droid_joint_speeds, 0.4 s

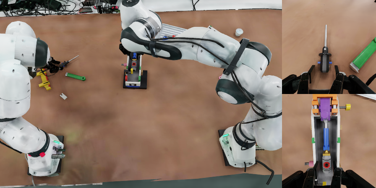R joints 78 26 -30 -85 14 107 51, 389 25 288, -2 -1 -100, -8 -100 1, 35. L joints -35 36 45 -132 -95 123 145, 528 515 21, 30 -55 -78, -87 -49 1, 49. Camera -271 20 1221, 43 -2 -90, -4 -100 0

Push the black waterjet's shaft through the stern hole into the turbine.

[0.00, 0.00, 0.00, 0.00, 0.00, 0.00, 0.00, 0.60, 0.01, 0.00, -0.02, 0.01, 0.01, 0.01, 0.00, 0.48]
